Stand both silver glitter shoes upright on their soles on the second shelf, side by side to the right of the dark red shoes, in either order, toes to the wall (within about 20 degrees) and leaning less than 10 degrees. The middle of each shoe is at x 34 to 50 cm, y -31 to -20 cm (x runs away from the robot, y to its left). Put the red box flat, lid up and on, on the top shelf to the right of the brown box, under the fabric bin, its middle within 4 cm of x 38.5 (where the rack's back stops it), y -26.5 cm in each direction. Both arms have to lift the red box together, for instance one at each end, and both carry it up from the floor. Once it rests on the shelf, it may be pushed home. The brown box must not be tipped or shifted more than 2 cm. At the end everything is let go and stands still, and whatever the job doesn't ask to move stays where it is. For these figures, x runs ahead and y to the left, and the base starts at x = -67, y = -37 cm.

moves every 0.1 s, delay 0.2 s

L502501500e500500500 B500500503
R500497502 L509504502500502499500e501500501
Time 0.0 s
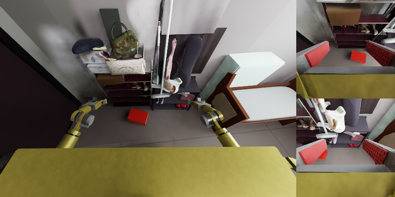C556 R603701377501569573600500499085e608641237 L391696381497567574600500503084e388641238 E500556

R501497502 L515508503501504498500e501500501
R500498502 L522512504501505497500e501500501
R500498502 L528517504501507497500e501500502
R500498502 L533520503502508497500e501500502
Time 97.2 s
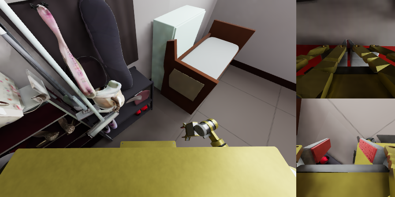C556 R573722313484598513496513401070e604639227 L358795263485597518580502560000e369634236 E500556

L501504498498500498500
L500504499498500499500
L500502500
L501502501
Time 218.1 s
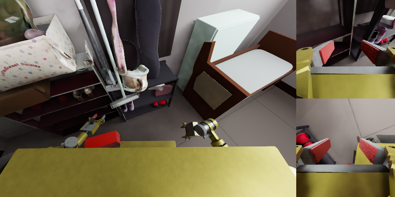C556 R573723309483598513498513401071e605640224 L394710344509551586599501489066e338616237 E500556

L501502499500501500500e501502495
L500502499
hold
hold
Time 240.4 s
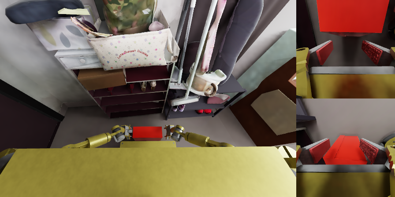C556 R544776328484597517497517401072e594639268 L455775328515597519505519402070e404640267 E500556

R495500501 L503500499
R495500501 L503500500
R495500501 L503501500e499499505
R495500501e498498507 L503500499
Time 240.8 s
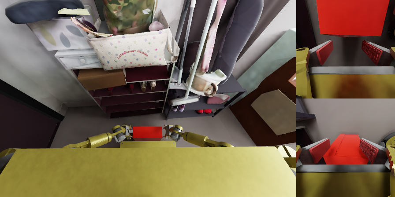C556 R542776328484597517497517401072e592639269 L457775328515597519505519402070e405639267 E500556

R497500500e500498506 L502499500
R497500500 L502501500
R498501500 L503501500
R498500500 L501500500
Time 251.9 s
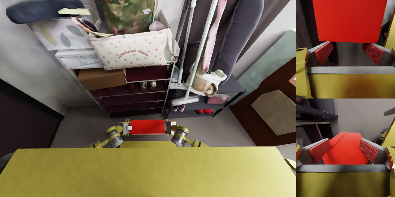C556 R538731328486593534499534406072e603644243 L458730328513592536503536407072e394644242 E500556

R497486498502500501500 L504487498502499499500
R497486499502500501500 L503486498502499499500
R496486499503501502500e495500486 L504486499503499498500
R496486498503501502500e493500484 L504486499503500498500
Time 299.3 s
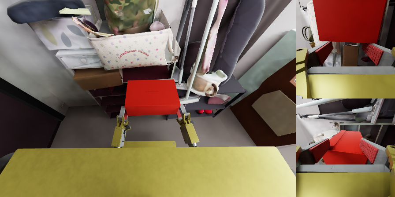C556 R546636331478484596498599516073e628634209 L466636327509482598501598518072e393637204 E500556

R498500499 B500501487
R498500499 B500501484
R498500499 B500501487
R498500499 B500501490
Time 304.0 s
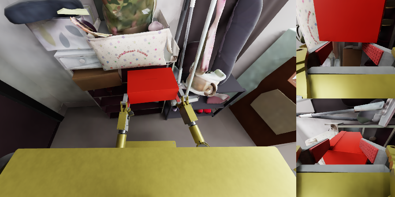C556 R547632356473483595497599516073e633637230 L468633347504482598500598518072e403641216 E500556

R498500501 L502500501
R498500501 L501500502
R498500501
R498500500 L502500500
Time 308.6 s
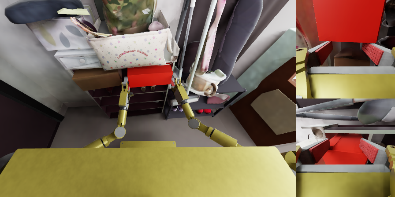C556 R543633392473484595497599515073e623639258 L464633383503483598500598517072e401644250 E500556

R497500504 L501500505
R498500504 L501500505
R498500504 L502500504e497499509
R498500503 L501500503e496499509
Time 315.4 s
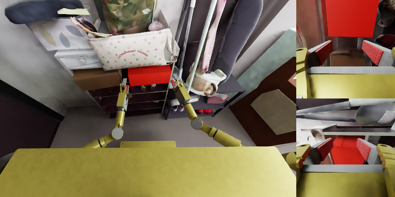C556 R546635389471487595497599513060e627638255 L462636381504487599501599513072e395644249 E500556

R500504487500500497500 L494501488
R500504487500500498500 L494501488499500501500
R499504487499500497500 L494501488e496501482
R499503488499501497500 L494500488499500501500e497500482
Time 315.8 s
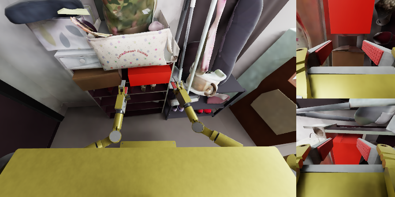C556 R546636384471488595500599513060e628639251 L459636376504488599500599512072e393644244 E500556

R499505493500501496500 L490501492
R497506497500500495500e501500500 L487501496
R496506498500500495500 L486500498
R495505498500500494500 L486500498
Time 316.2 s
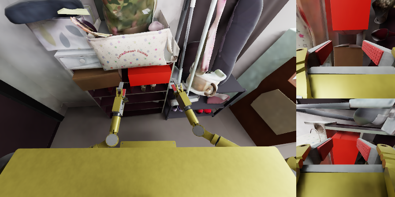C556 R545638381471490595507599513060e628639248 L456636372505489599498599511072e390644239 E500556

R496505499499500494500 L487500497
R497505499499500495500 L487500497
R498503499 L491500499
R498504499500500497500 L491501499
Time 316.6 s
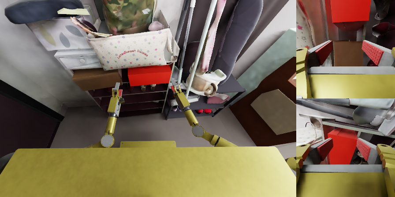C556 R543640380470493595517598512060e627640247 L449636371505489599498599511072e384643237 E500556

R497505499500500495500 L488501498
R496505499500500494500 L487500498
R496505499500501494500 L487500498
R496505499500501495500 L487501498
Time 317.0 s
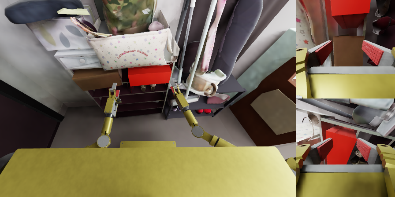C556 R542642379469495595525596513060e626640246 L444636370505489599498599511072e379642236 E500556

R496506499499500495500 L486500498
R498504499500500497500 L491500499
R498503499500500497500 L492500499
R496505499500500494500 L488500498
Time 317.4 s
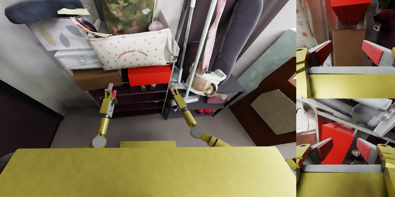C556 R541644379470497595530595512060e624641244 L440636370505489599498599511072e375641235 E500556

R497505499500500495500 L486501498
R497505499499500495500 L487500498
R496505499499501494500 L487500498
R496505499500501495500 L486501498
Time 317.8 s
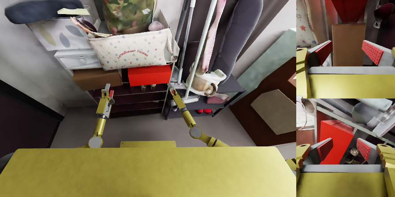C556 R539647379470501595540591512060e622641243 L434636369505489599498599511072e370639234 E500556

R498503500e499500501 L491500499
R498503500500500496500 L492500499
R496505499500500494500 L488500499
R496506499500500495500 L487500498
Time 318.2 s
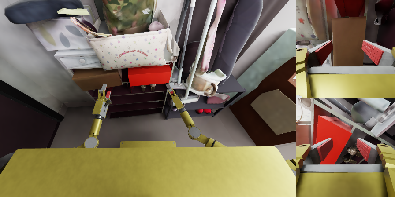C556 R538648379471503596546588512060e619642242 L429636368505489599498599511072e365637233 E500556

R496506499499500495500 L487500498
R496505499499500494500 L486501498
R496505499500500495500 L486500498e484492502
R498503499 L492500499e488494504
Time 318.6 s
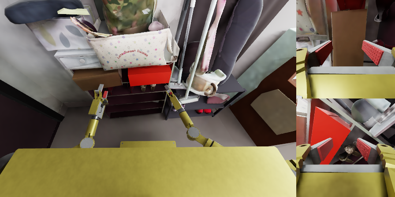C556 R536651378471506595553584511060e617643241 L423636367505489599498599511072e360634232 E500556

R498503499500500496500 L492500499
R496505499500501494500 L488500498
R496506499500501495500 L487500498
R496506499499500495500 L487500498
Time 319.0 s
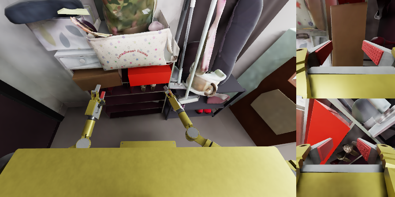C556 R536652378472507596558580511060e615643240 L419636367505489599498599511072e356632233 E500556

R496505499499500494500 L486501498
R496505499500500495500 L486501498
R498503499 L492500499
R498503499500500496500 L492500499
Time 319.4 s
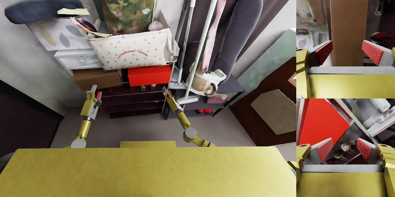C556 R534654377472510596565576510060e612644239 L413636366505489599499599511072e351629232 E500556

R496505499500500494500 L488500499
R495505499500500495500 L487501498
R496505499499500495500 L487500498e485489504
R496506499499501494500 L486500498e485488505
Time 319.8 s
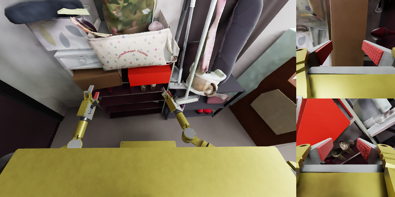C556 R532656377473513596571569511060e609644239 L407636365505489599498599511072e346625232 E500556

R496506499500501495500 L487500498
R497503499 L492500499
R498503499500500496500 L492500499
R497505499500500494500 L488500498
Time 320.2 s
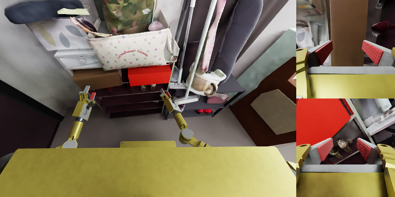C556 R531658377475515596576565510060e606644238 L403636365505489599498599511072e341621232 E500556

R495505499499500495500 L487501498
R496505499500500495500 L487501498
R496505499500500495500 L486500498
R496505499500500494500 L486500498
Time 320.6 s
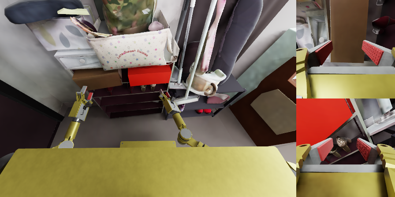C556 R530660376476517596580559510060e604644238 L398636364505489599499599511072e338618232 E500556

R497503499500500497500 L492500499
R497504499499500497500 L492501499e492491505
R497505499500500495500 L488500498e489488506
R496505499500500494500 L487500498
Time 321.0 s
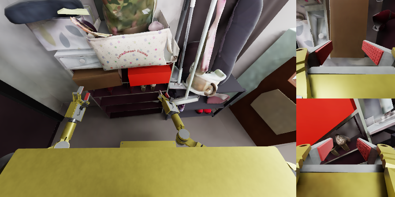C556 R529662376478519596585552509060e602644238 L392636363505489599499599512072e334613233 E500556

R496505499500501494500 L487501498
R496504499500501495500e498500507 L487500499
R496505499499500494500e500500508 L487500499
R496503500500499497500 L492501499
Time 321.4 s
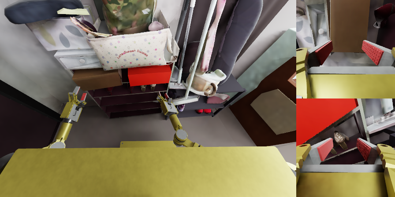C556 R527665375481521596589544508060e600644239 L387636362505489599499599511072e330608234 E500556

R496503500500500497500 L491501498
R496505500500500494500 L488500498
R495505499500500495500 L487500499
R496505499500500494500 L486500499
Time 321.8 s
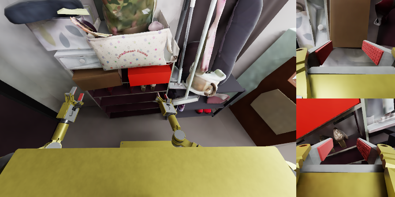C556 R526666375481522596592539509060e599644240 L383636362505489599499599511072e328605234 E500556

R496505500499500494500 L486501498
R496505500499501495500e498500508 L488501498
R494507503500500494500e497500513 L490500501
R490507506499499493500 L491500504e495491508
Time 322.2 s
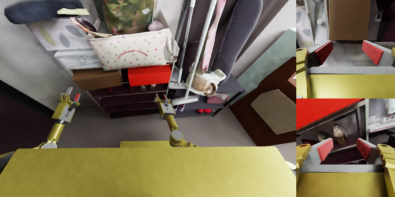C556 R524668375485525596595531507060e596644241 L377636361505489599499599511072e325600235 E500556

R493509507499500492500 L491500505e495492509
R491507508499500493500 L492500504
R493505506499499495500 L494500503
R494504507499499496500e498499515 L497501504
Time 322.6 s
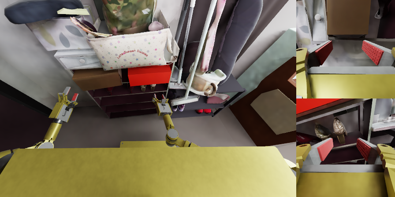C556 R520672378487528595598519508060e592644247 L373636363505489599499599511072e323597237 E500556

R495506508499500495500e497498518 L498500506
R493504509499500496500 L499499506
R494505508499499496500 L499500505
R495504507499499497500 L499500505
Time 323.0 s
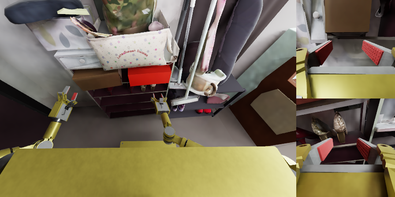C556 R518675381488530595599512509060e589643252 L372636365505489599498599511072e323597238 E500556

R496503506499500497500 L500499504
R497502504 L500500503
R497502504500500498500e500498511 L499500503
R497503505e500498513 L499500503
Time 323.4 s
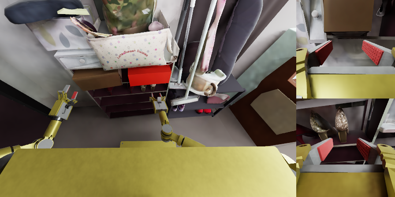C556 R517676383489532594599508509060e587642255 L371636367505489599498599511072e323597239 E500556

R496502505500499498500 L500500503
R497502504499500498500 L500500503
R497501503499500498500 L500500502
R497501503 L500500502
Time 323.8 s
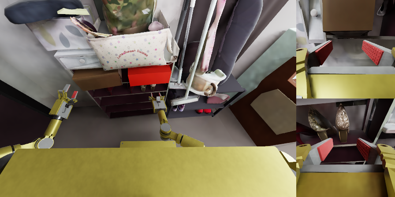C556 R515677385490533594599505509060e586641258 L371636368505489599498599511072e323597239 E500556

R498502503500500499500 L499500502
R499502502 L499500502
R499501502500500499500
R498501502499500498500e501498508 L500499501
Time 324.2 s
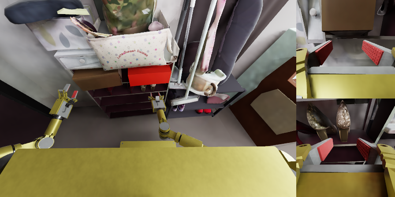C556 R515678386490533594600504509060e585641260 L371636369505489599498599511072e323597240 E500556

R498501502e501498508 L500500501
R498500502 L500500502
R499501502
R499501502500500499500
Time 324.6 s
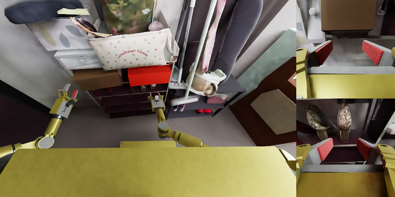C556 R514679387491534593600502509060e584640262 L371636369505489599498599511072e324598240 E500556

R499501502 L500500501
R498501502500499499500 L500500502
R499501502
R499501502500500499500 L500500501
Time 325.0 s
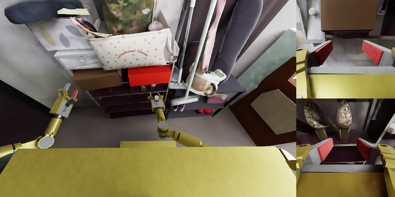C556 R514679388491534593600501509060e584640263 L371636370505489599498599511072e324598240 E500556

R499501501 L499500501
R498501501500500499500 L500500501
hold
hold
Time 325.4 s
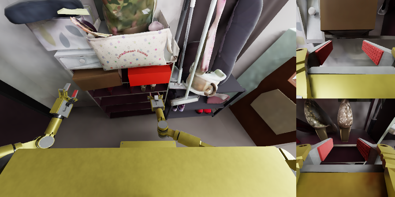C556 R513680388491535593600500510060e584639263 L371636370505489599498599511072e324598240 E500556

hold
hold
R500502506 L500500502500496500500
R499503512 L499500504499492499500
R499503514 L500499504499491498500
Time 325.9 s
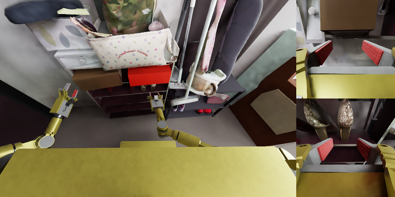C556 R513681389491535593600499510060e583639265 L370636370502489599497599511072e325600239 E500556

R499502511 L501499503500492499500
R499503510 L501500504500492498500
R499504512 L500499504500491498500
R499503513 L500499504500491498500
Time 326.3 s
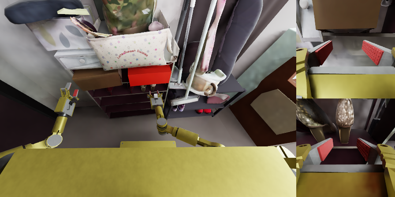C556 R513682395491535593600499509060e581637270 L370636372487490599497600509072e332611237 E500556

R499502511 L501499504499493498500
R499502511e499493515 L501499504499492499500
R499503513e499492517 L500499504500491499500
R499503514 L501499504500491498500
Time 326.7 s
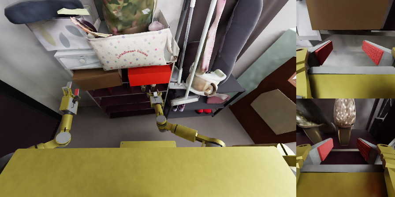C556 R512683399491535593600500509060e580634274 L370636374476492597497600508072e340620236 E500556

R499503511 L501500503500492499500
R499502510 L503500502500496499500
R499502510 L504500502
R499502509 L503500501500499500500
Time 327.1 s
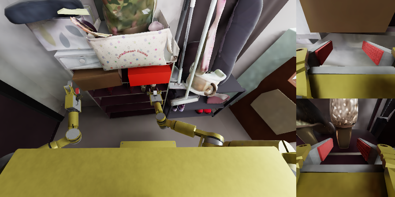C556 R512685405492535593600499509060e578631280 L371636375466492594499600508072e349628238 E500556

R499502508 L503500501
R499502508 L503500501500499499500
R499501506 L502500500
R500499502 L504500501
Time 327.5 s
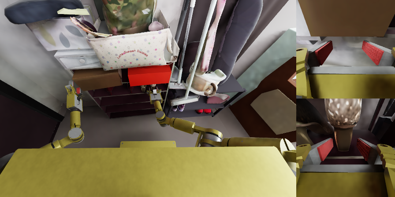C556 R512686408492535593600499509060e577629283 L372635375465492593499600508072e351629238 E500556

L505500501
L504499501
L504500501
L505500501
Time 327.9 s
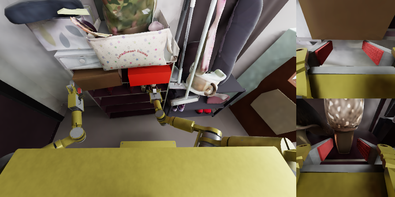C556 R512685409491534593600500509060e576628284 L374636376464492593499600508072e353630239 E500556

L504500500
L503500500
L504500501
L504500501
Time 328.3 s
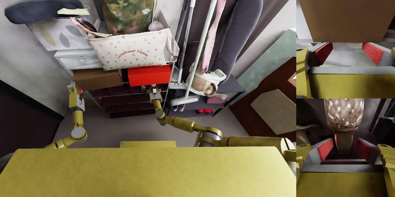C556 R511685409491534593600500509060e576628284 L375636376464492593499600508072e354631239 E500556

L503500500
L503500500
L503500501e500500506
L502500501e499500506
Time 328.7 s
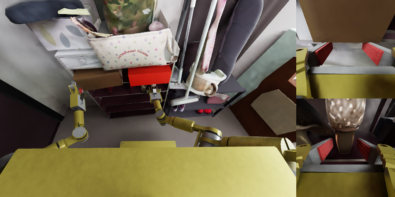C556 R512685409491534593600500509060e576628284 L376636376464492593499600508072e355632240 E500556

L503500501
L503500500
hold
L502500501
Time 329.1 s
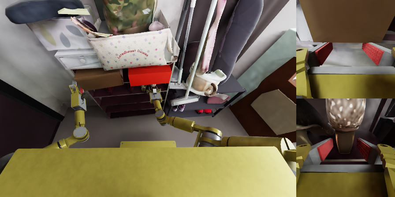C556 R512685409491534593600500509060e576628284 L377635376464492593499600508072e355632241 E500556

L502500501
L502500500
L503500500
L503500501
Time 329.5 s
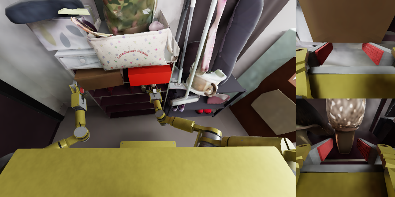C556 R512685409491534593600500509060e576628284 L378635376464492593499600508072e356632241 E500556

hold
hold
hold
hold
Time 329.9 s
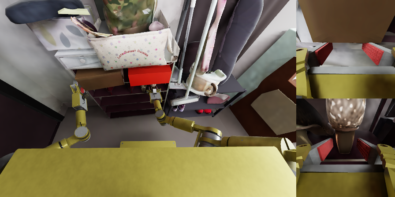C556 R512686409492535593600499509060e576628284 L379636376464492593499600508072e356633241 E500556

hold
R499500502 L502500500
R499500503 L503500500
R499500503 L503500500
R499500503 L503500500
L503500501
L502500501
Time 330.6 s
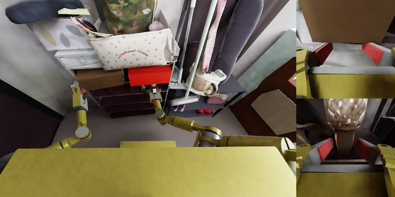C556 R512686410492535593600499509060e575627285 L380636376464492593499600508072e357633242 E500556

L502500500
L502500500
L503500500
hold
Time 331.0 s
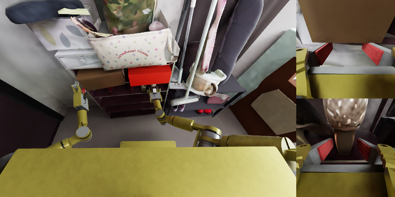C556 R512686410492535593600499509060e575627285 L381636377464492593499600508072e358633242 E500556

L501500500
L502500501
L502500501
L502500500
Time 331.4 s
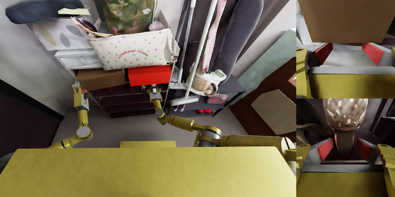C556 R512686410492535593600499509060e575627285 L382635377464492593499600508072e358634242 E500556

L502500500
hold
hold
hold
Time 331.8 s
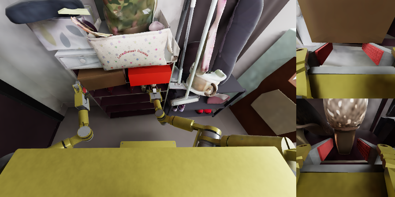C556 R512686410492535593600499509060e575627285 L382635377464492593499600508072e359634242 E500556

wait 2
R500500500499500500460 L497500499
R500500500500500500460 L493500499
R500500500500500500460 L492500494
R499500500500500499466 L493500489
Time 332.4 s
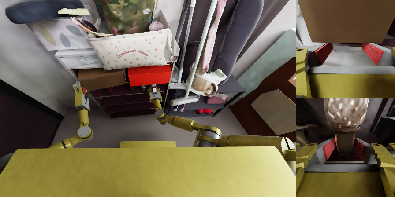C556 R511686410491535593600500509035e575627285 L382635377464492593499600508072e358634242 E500556

R500500500500500500466 L496501493
R500500500500500500466 L499501492
L500500488
L500501487
